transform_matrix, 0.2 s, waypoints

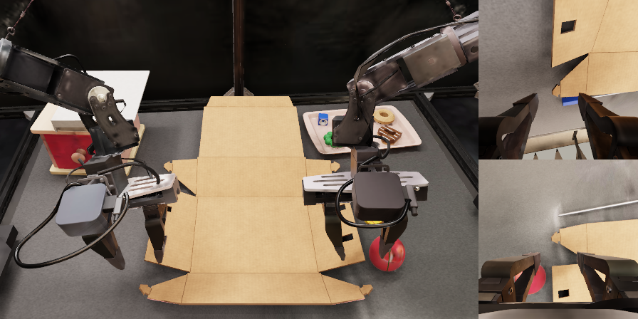R -27 -135 77, -45 -5 -89, 13 98 -12, 46. L -12 166 72, -45 -15 -88, 0 -99 17, 46. Camera -314 55 530, 73 -6 -69, -8 -100 0
right matrix: -0.884 0.130 -0.449 -0.027 0.171 0.984 -0.052 -0.135 0.436 -0.123 -0.892 0.077; gripper: 0.046
left matrix: 0.892 -0.001 -0.452 -0.012 -0.075 -0.986 -0.147 0.166 -0.446 0.166 -0.880 0.072; gripper: 0.046

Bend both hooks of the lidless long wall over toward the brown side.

right matrix: -0.887 0.068 -0.456 -0.035 0.110 0.992 -0.066 -0.129 0.448 -0.109 -0.887 0.079
left matrix: 0.887 0.006 -0.461 -0.013 -0.075 -0.984 -0.159 0.163 -0.455 0.175 -0.873 0.078
